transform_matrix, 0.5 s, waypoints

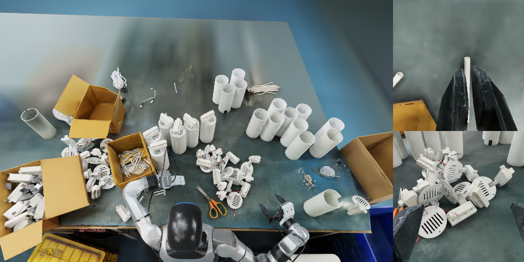R 167 -357 181, 84 46 -29, 46 -88 -6, 82. L 260 119 14, 0 1 -100, -97 -23 0, 4. Camera -82 -12 1123, 54 -1 -84, 2 -100 3
right matrix: 0.280 0.463 0.841 0.167 0.082 -0.884 0.459 -0.357 0.956 -0.060 -0.286 0.181; gripper: 0.082
left matrix: 0.225 -0.974 0.000 0.260 -0.974 -0.225 0.011 0.119 -0.011 -0.003 -1.000 0.014; gripper: 0.004

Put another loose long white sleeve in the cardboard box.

right matrix: 0.280 0.463 0.841 0.167 0.082 -0.885 0.459 -0.357 0.956 -0.059 -0.286 0.181
left matrix: 0.237 -0.971 -0.014 0.258 -0.971 -0.237 -0.008 0.117 0.004 0.016 -1.000 0.036; gripper: 0.000
